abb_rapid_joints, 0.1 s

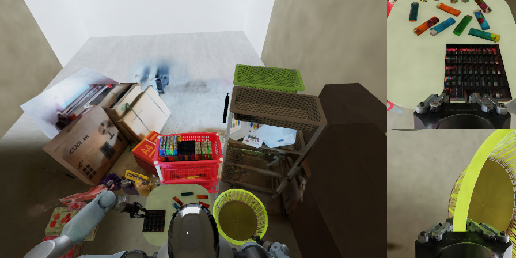R joints -100 45 28 88 -64 17 -9, 225 -395 229, 48 21 -85, 77 37 52, 17. L joints 155 3 -103 -102 -32 -3 60, 326 296 518, -1 -58 -81, -100 2 0, 25. Camera -97 -11 1725, 69 -1 -73, -4 -100 -3
T_ROB_R: MoveAbsJ [-99.8,45.3,28.1,88.5,-64.2,16.5,-9.3], vmax, fine, tool0;
T_ROB_R: g_MoveTo 17.1;
T_ROB_L: MoveAbsJ [155.4,3.2,-102.6,-101.7,-32.3,-2.9,60.3], vmax, fine, tool0;
T_ROB_L: g_MoveTo 24.9;

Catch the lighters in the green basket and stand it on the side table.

T_ROB_R: MoveAbsJ [-109.8,39.9,35.2,98.3,-61.2,17.6,-10.3], vmax, fine, tool0;
T_ROB_R: g_MoveTo 0.0;
T_ROB_L: g_MoveTo 0.0;
